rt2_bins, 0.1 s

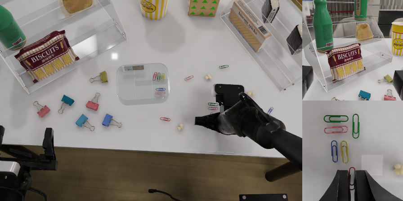R 259 -175 28, 21 -1 -98, -4 -100 0, 4. L 180 289 178, 100 -1 -3, -1 -100 -6, 90. Camera 7 6 850, 36 1 -93, 4 -100 0

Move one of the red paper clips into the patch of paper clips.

0 128 128 128 128 128 128 252 128 128 128 128 128 128 0
